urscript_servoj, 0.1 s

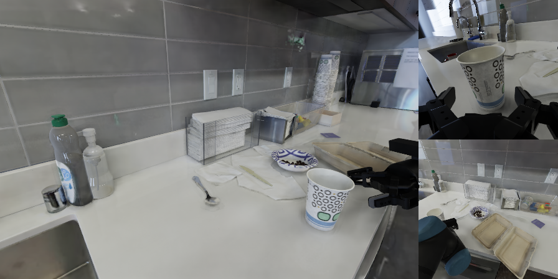R joints -255 -94 146 -70 -45 -156, 319 4 75, 52 83 -22, 81 -55 -17, 85. Camera 228 491 341, 73 -59 -35, -63 -78 0
servoj([-4.4538, -1.6470, 2.5485, -1.2228, -0.7815, -2.7288])
rq_move(0)

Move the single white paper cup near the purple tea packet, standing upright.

servoj([-4.4157, -1.6512, 2.5591, -1.2450, -0.7478, -2.7387])
